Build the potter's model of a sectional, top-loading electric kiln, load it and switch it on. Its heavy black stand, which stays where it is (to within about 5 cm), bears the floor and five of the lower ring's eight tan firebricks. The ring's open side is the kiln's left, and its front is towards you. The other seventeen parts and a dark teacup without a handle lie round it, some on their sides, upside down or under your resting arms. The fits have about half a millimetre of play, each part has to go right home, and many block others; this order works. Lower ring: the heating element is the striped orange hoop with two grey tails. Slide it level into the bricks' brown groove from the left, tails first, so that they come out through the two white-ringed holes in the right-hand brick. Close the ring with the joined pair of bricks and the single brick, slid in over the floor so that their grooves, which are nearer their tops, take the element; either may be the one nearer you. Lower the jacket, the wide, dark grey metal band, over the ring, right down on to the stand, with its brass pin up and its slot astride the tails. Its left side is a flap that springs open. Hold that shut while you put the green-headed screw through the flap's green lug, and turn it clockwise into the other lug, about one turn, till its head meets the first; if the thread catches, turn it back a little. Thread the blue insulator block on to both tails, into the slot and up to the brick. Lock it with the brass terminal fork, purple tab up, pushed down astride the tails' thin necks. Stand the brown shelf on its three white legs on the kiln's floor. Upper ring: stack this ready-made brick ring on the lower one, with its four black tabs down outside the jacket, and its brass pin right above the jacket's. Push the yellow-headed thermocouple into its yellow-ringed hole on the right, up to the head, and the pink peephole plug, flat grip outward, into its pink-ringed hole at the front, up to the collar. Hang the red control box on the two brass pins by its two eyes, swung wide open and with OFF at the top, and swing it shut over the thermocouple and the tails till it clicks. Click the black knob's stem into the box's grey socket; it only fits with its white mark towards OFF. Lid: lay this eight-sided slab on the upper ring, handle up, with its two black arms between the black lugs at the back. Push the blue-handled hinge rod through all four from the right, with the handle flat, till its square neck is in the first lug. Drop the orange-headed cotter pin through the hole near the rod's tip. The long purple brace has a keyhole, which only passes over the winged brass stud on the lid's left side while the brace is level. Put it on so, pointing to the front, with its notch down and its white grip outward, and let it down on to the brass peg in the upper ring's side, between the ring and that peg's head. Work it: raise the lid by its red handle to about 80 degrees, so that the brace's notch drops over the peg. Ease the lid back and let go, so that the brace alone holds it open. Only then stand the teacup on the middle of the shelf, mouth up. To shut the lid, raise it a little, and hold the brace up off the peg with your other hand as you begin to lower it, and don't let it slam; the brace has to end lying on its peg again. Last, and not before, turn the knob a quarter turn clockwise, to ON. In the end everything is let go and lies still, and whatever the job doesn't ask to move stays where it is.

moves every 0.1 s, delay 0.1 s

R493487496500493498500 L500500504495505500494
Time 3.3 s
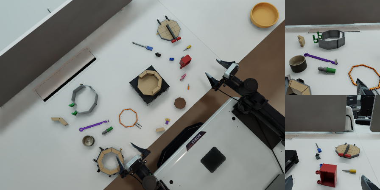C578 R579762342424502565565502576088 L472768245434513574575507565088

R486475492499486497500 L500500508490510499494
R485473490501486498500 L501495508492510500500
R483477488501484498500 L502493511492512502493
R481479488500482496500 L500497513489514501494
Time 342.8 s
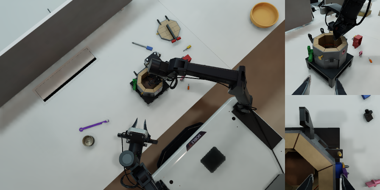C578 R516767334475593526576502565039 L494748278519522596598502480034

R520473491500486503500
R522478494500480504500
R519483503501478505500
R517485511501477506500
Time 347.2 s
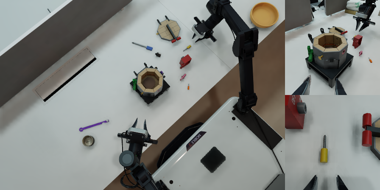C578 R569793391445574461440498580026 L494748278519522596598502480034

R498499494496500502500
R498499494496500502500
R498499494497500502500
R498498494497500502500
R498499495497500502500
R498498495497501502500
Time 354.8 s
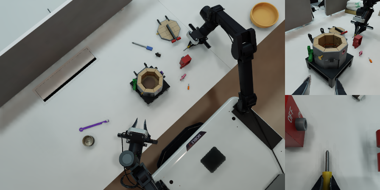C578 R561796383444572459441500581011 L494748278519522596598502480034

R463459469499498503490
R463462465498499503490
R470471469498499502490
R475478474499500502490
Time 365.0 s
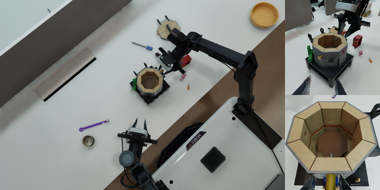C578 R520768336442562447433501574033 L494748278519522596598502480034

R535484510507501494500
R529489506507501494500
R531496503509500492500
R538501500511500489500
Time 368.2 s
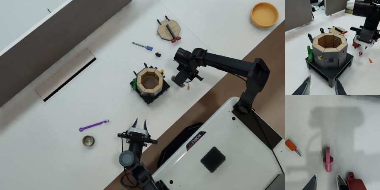C578 R553790341494600496424498565028 L494748278519522596598502480034

R506500508504501497500
R506500508504501497500
R506500508504501497500
R506500509504501497500
R506500508504501497500
R505500506503501498500
R504500506503501499500
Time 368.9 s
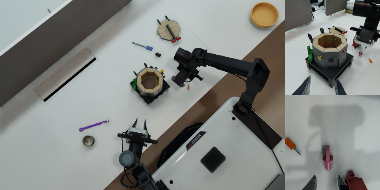C578 R554790341495600497424498565028 L494748278519522596598502480034

R504500506503501499500
R504500506503501499500
R504499506503501499500
R504499505503501498500
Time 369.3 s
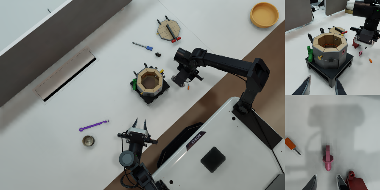C578 R554791341495600497424498565028 L494748278519522596598502480034

R504499505503501498500
R504499506503501499500
R504499506
R503499506
R503499505
R503499505
R504499506
R504507507502500497500
R504514507501500496500
R504517508501499495500
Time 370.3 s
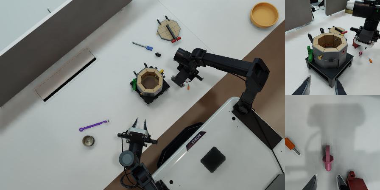C578 R554792341496600497424499565028 L494748278519522596598502480034

R504513508501499496500
R504511507
R504509506
R504508506
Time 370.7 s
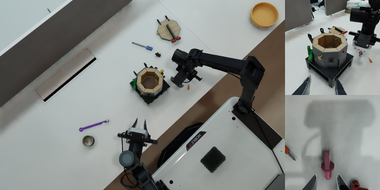C578 R554797342499600495424503565028 L494748278519522596598502480034

R504508506
R503509506
R504509505
R504506505
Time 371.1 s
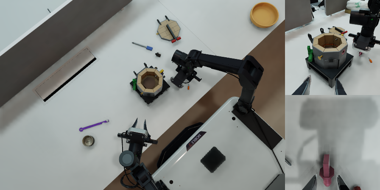C578 R554800342499600495424503565028 L494748278519522596598502480034

R504502505
R503501505
R504501505
R504501505
R504501505
R504501505
R504501505
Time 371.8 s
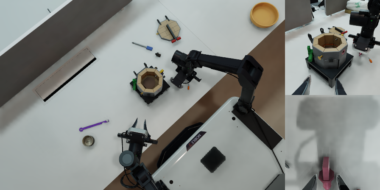C578 R554801342499600495424503565028 L494748278519522596598502480034

R503500504
R502500503
hold
hold
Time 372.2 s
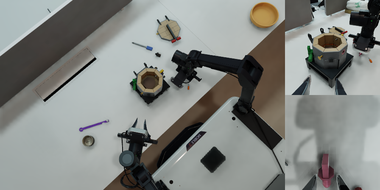C578 R555801343500600497424502565028 L494748278519522596598502480034

hold
R500501499
R499501497
R499501498
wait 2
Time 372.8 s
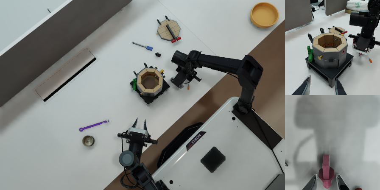C578 R555801343500600497424502564028 L494748278519522596598502480034

hold
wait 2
R500500500500500500471
R500500500500500500471
R500500500500500500486
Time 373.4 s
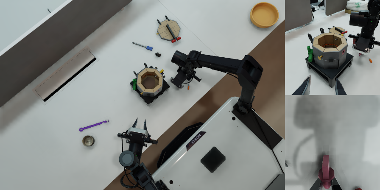C578 R555801343500600497424502565012 L494748278519522596598502480034

R500500500500500500490
R500500500500500500490
R500500500500500500490
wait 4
R500486499500500501490 L505498504497497493500
R500471499 L511496507494493487500
R495466493501501509490 L513494508493491483500
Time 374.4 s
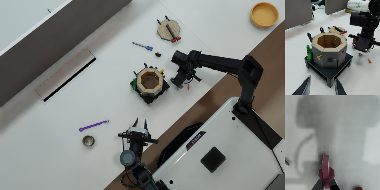C578 R555799343501600497424502565010 L496748278519524595598498481034

R490471487502501516490 L511494508493490481500
R486476483502501520490 L511495508492489480500
R483478484502501522490 L511495508492489481500
R482477485502501524490 L511495508493489481495
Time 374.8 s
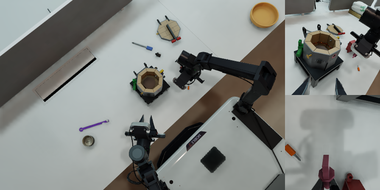C578 R552789338482598501425486565010 L502746281514529595597475493034

R481476485502501524490 L511495508493489481495
R481475485502501524490 L511495508492489481500
R481474485502501524490 L511495508492489481500
R481474485502501524490 L512496508492489481500
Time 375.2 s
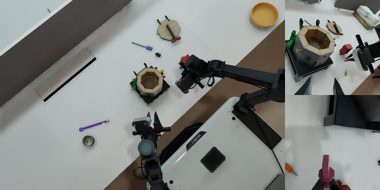C578 R547782332456590505433464565010 L508744284510536593588454508029

R480473485502500524490 L512496507492489481500
R480472485502500525490 L512496507493489481500
R481471485503501525490 L512495507493489481500
R481471486503501525490 L512496508492489481494
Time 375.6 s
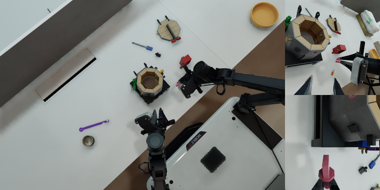C578 R542774326434574508446445563010 L515742287509543590574436523029

R482470487503502525490 L512495508492489482495
R482469488503502525490 L512496507492490482500
R482467487503502526490 L512496507493489482500
R483467487503502526490 L512496507493489481500
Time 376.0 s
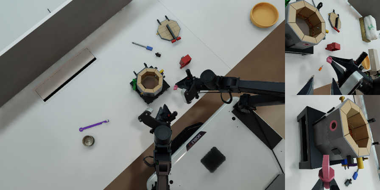C578 R536767320416553511463430561010 L520740290509550586554425538024

R484466488503502526490 L512496507492489481500
R484465488503502526490 L513496507492490482500
R485464487503502526490 L513496506492490482500
R490473493501502518490 L507498503495493488500
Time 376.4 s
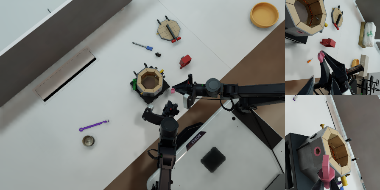C578 R530758314405528513485420558010 L526737293510556582531419551024

R492474495501502517490 L501500500498496495500
R492476493501502517490
R492476492502501517490
R496479497501501513490
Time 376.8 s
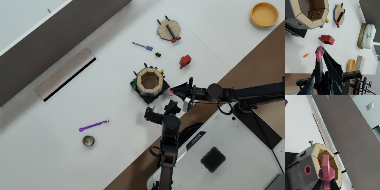C578 R527753311402510514499418557010 L528737293512557581522419554024

R497482498501501511490
R497484496501501510490
R497484496501501510490
R497483497501501511490
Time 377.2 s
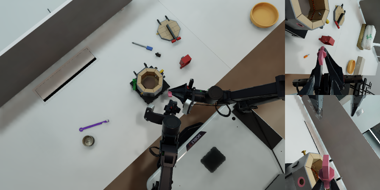C578 R525749309401500514508417556010 L528737294511557581522419554024

R497484497501501510490
R498484497502501510490
R498485498501501509490
R500488499501501507490
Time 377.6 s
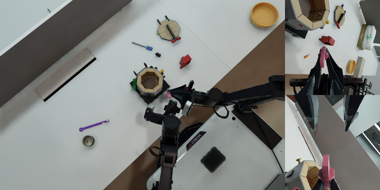C578 R524747307401492515515418555010 L527737293511558581522419554024

R501490500501501505490
R501491501500501503490
R501493501
R500493501
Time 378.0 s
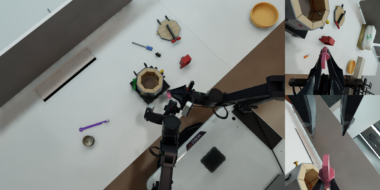C578 R523746307402490515517418554010 L527737293511558581522419554024

R500492501500500503490
R500493501500500503490
R500492501500500503490
R501492501500501503490
R501492501500501503490
R500492501500500503490
R500492501500500503490
R501492501500500503490
R501492501500500503490
R500492500500500503490
R500493500500500503490
R500492501500501503490
R500492501500501503490
R500492501500500503490
R500492501500500503490
R500492501500500503490
R500492501500500503490
R500492501500500503490
R500492500500500503490
R500492500500500503490
R500492500500500503490 L501507507
R500492501500500503490 L501512513500500499500
R500492501500501503490 L501514515
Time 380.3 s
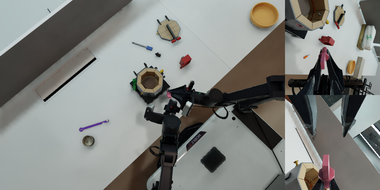C578 R523746307402490516517418554010 L528738295511558581522419554024

R500492501500500503490 L501511512500500498500
R501492501500500503490 L501507510
R500492500500500503490 L501506509
R500492500500500503490 L502507509
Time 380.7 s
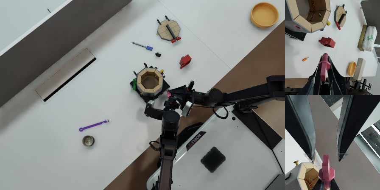C578 R523746307402490515517418554010 L528742299511558581521419555024

R500492501500501503490 L502507508
R500492501500501503490 L501506508
R500492501500500503490 L501505507
R500492501500500503490 L501505506
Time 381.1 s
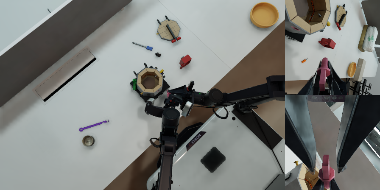C578 R523746307402490515517418554010 L528744301511558581521419555024

R500492501500500503490 L501502504
R500492501500500503490 L501502502
R500492501500500503490 L501502501
R500492500500500503490 L501501501
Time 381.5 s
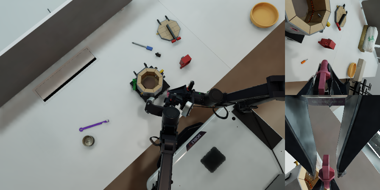C578 R523746307402490515517418554010 L528744302511558581521419555024

R500492500500500503490 L501502501
R500492501500500503490 L501502501
R501492501500501503490 L501502501
R500492500500500503490 L501502501
R500492501500500503490 L501502501
R500492501500500503490 L501502501
R500492501500500503490
R500492500500500503490
R500492500500500503490
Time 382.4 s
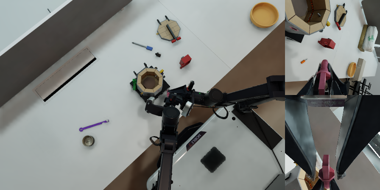C578 R523746307402490515517418554010 L529745303512558581521419555024

R500492501500500503490
R501492501500500503490
R500492500500500503490
R500492500500500503490
R500492501500500503490
R500492501500500503490
R500492500500500503490
R500492500500500503490
R500492501500500503490
R500492501500501503490
R500492500500500503490
R501492501500500503490
R500492501500500503490 L499499500
R500492501500501503490 L498498500
R500492501500500503490 L499498500
R500492501500500503490
R500492500500500503490
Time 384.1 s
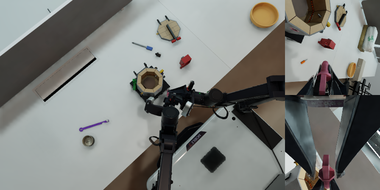C578 R523746307402490515517418554010 L528745303511558581520419555024

R500492500500500503490 L500498500
R500492501500501503490 L500498500
R501492501500501503490
R500492501500500503490
R500492501500500503490
R500492501500500503490
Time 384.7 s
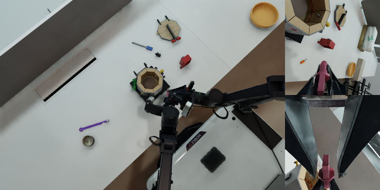C578 R523746307402490515517418554010 L528744303512557581520419555024

R500492501500500503490
R500492501500500503490
R500492500500500503490
R500492500500500503490
R500492501500500503490
R500492501500500503490
R500492500500500503490
R500492500500500503490
R500492501500500503490
R500492501500500503490
R500492500500500503490
R500492500500500503490
R500492501500500503490
R500492501500500503490
R500492500500500503490
R500492500500500503490
R500492501500500503490
R500492501500500503490
R500492500500500503490 L500500500500500500476
R500492500500500503490 L500500500500500500476
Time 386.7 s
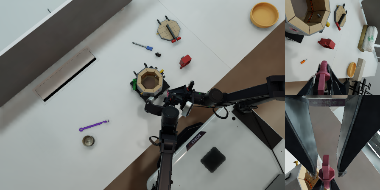C578 R523746307402490516517418554010 L528744303512558581521419555011

R500492501500500503490 L500500500500500500489
R500493501500500503490
R500493500500500503490
R500492500500500503490
R501493500500500503490
R501493501
R500492501500500503490
R500493501
R500493500
R500492500500500503490
R500492500500500503490
R500493500
R501493501
R501492501500500503490
R500493501
R500493500
R500493500
R500493500
R500492500
R500492500501500503490
R501493500
R501493500
R500493501
R500493501
R501492500
R501492500
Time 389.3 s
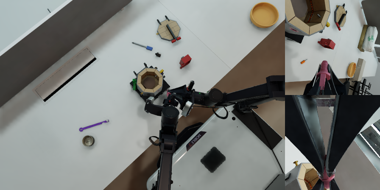C578 R523746307402489516517418555010 L528744303512558581521419555005

R500493500
R500493500
R501492500
R501493501500500503516
R500493501500500503516
R500493500500500503511
R501493500
R501492501
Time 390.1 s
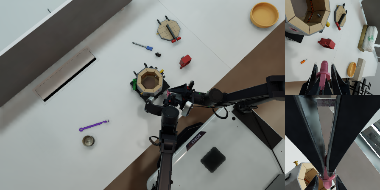C578 R523746307402490516517418554024 L528744303512558581521419555005

R501492501
R508494499
R515494497
R516494498500501503500
R513494499
R510496500
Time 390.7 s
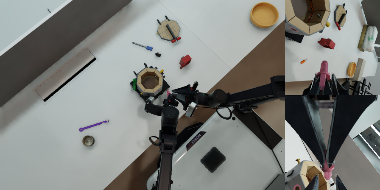C578 R528746306402489515518418555024 L528744303512558581521419555005

R509496499
R508496499
R508496500
R508496500
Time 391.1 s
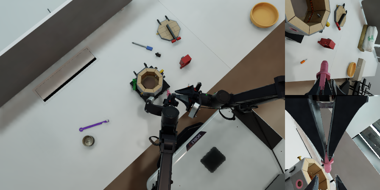C578 R531746306402489515518418555024 L528744303512558581521419555005

R506496500
R503495500
R502495501
R501495501
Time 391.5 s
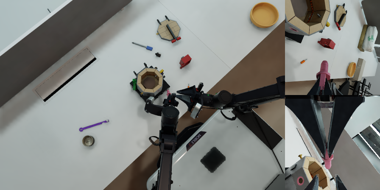C578 R533746305402489516518418555024 L528744303512558581521419555005

R501495501
R501495501
R501495501
R501495501
R501495501
R500496501
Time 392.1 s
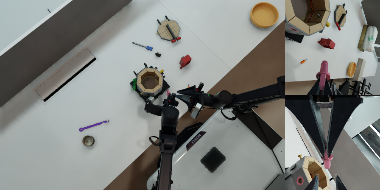C578 R533746305402488516518418554024 L528744303512558581521419555005

R500497500
R500497500
R500498500
hold
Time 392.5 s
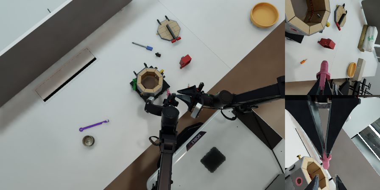C578 R533745305402487516519418554024 L528744303512558581521419555005

hold
hold
hold
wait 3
R506502498495498498500 L500505500499500508495
